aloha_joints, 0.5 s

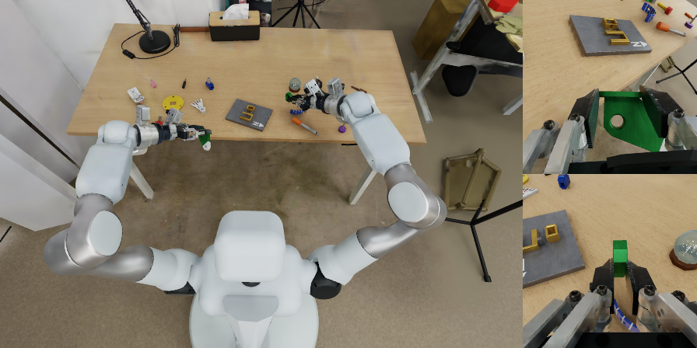R joints -84 -56 51 84 127 -19 -34, 637 -138 73, 60 62 -50, 72 -70 0, 12. L joints 62 69 -16 -101 -144 21 60, 486 177 72, 48 -72 -50, -64 -68 36, 40. Camera -131 -18 877, 48 -1 -88, 0 -100 1
[1.077, 1.196, -0.284, -1.766, -2.521, 0.369, 1.040, 0.40, -1.471, -0.972, 0.896, 1.467, 2.213, -0.328, -0.592, 0.12]

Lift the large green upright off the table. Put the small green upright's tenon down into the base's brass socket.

[1.079, 1.200, -0.281, -1.766, -2.524, 0.366, 1.045, 0.29, -1.579, -1.041, 1.008, 1.370, 2.175, -0.319, -0.714, 0.00]
